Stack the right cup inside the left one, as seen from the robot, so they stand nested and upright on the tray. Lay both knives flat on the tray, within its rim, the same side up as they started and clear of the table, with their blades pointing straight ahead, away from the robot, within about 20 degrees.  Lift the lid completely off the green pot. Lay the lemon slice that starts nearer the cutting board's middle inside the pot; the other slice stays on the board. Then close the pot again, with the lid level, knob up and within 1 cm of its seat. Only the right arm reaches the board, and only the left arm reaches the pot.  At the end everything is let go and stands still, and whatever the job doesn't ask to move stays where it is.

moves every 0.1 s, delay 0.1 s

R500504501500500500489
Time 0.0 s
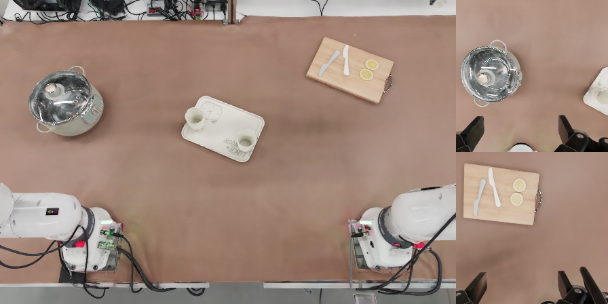C569 R648644409503600491595494469084e636596300 L376637405496600495599505510085e371595295

R500509503500499500489
R500521507501498500490
R500531511501497500500
R500539514502496500500
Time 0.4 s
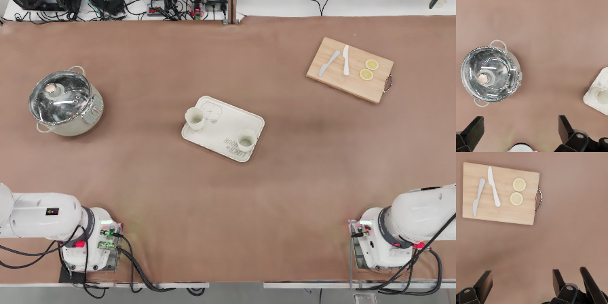C569 R649647410503600491595494469073e636596300 L376637405496600495599505510085e371595295

R500544515502496501500
R500545515502495501500
R500545514502495501500
R500544514502495501500
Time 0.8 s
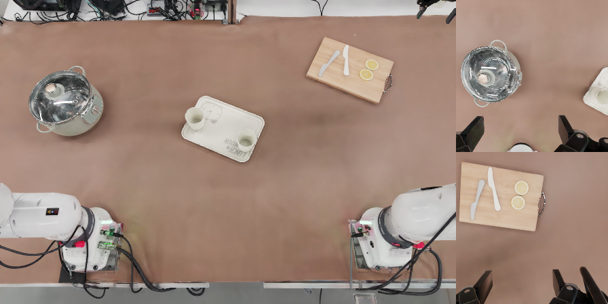C569 R649660414503600492596495472073e636597301 L376637405496600495599505510085e371595295

R500543515502495501500
R500543515502495501500
R500543515502495501500
R499543516502495501500
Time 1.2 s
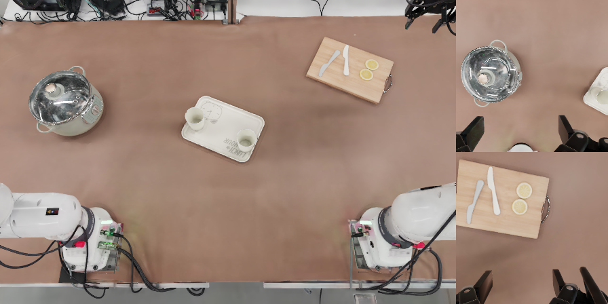C569 R649673418503600493597495475073e636598304 L376637405496600495599505510085e371595295

R499543516502496501500
R499543516502496502500
R499543516503495502500
R499543516503495502500
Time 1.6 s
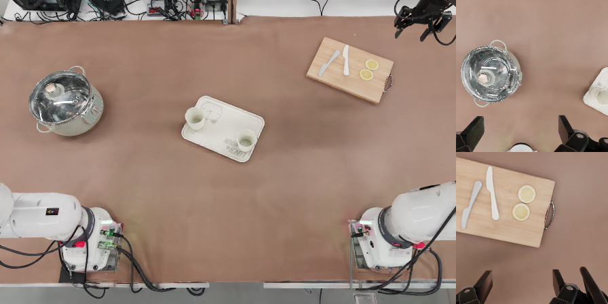C569 R649687422503600494598495479073e636599308 L376637405496600495599505510085e371595295

R499543516503495502500
R499543516502496502500
R499543517502496503500
R499543517502496503500
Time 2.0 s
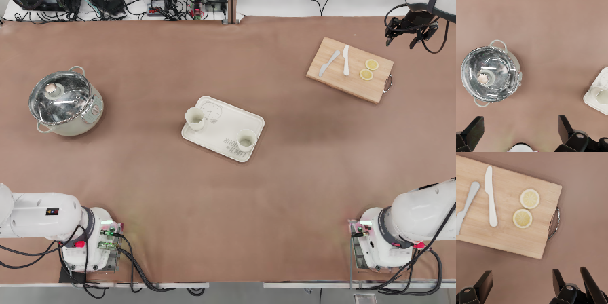C569 R649700425504600495598496483073e637602313 L376637405496600495599505510085e371595295

R499543518502495503500
R499543518502495503500
R499543518503496503500
R499543518503496503500
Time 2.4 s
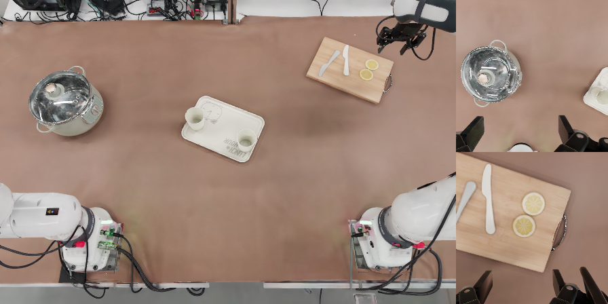C569 R650713429503600496599496487073e637606320 L376637405496600495599505510085e371595295

R498544518503496503500
R498544518502496503500
R498544518502496504500
R498541518502496504500
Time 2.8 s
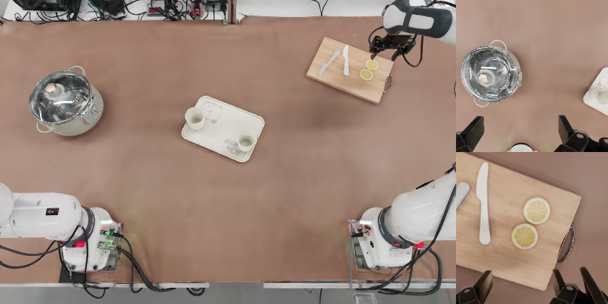C569 R650727433503600498599497490073e637611326 L376637405496600495599505510085e371595295

R498537519502496504500
R498529519502497503500
R497523517502498503500
R497519515502499503500
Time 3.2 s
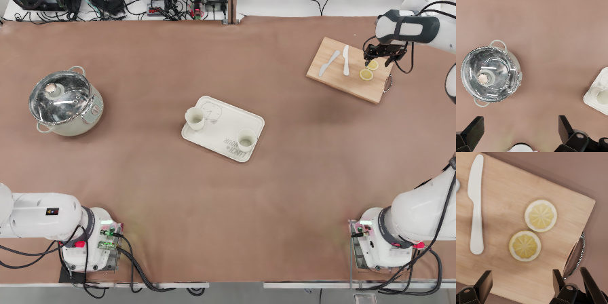C569 R650738435502600498600497493073e638616332 L376637405496600495599505510085e371595295

R497515513502499503500
R498513511502499503500
R498511511502499503500
R497508510502499503500
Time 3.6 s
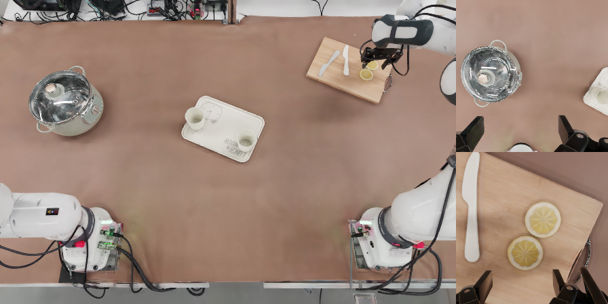C569 R650743436502600498600497494073e638618334 L376637405496600495599505510085e371595295

R497507510502499503500
R497507510502499503500
R497509509502499503500
R497507509502500503500
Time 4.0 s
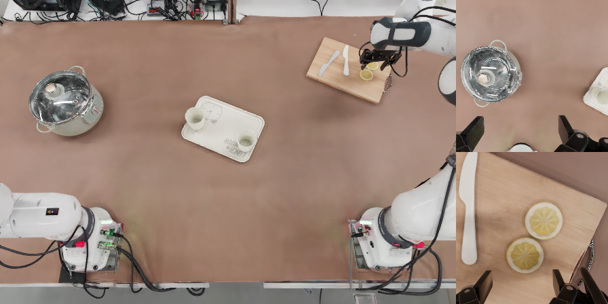C569 R650746436502600498600498494073e638619335 L376637405496600495599505510085e371595295

R497505509502500503500
R497502509502500503500
R498500509502500503500
R498500509502500503500
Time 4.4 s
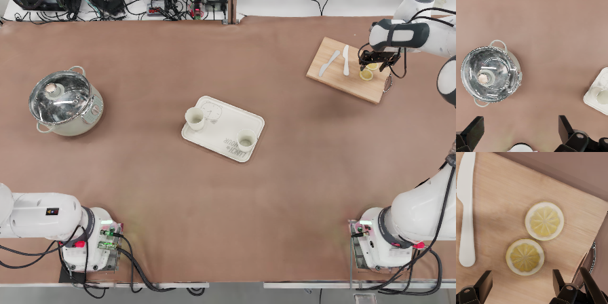C569 R650747437502600498600498494073e638620336 L376637405496600495599505510085e371595295

R498500508
R498501506
R498501506
R498501506
R498501506
R498501506
R498501505
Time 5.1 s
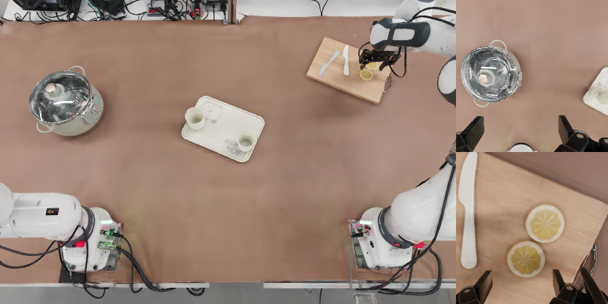C569 R650747438501600499600499494073e639620336 L376637405496600495599505510085e371595295

R499501504
R500501503
R500501502
R499500502
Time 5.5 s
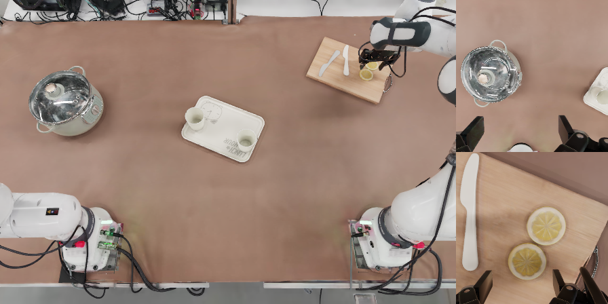C569 R650747438500600500600500494073e639621336 L376637405496600495599505510085e371595295

R499500502
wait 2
R500504502
R502508502
R503514502
R503519502
R502521502
R500520502
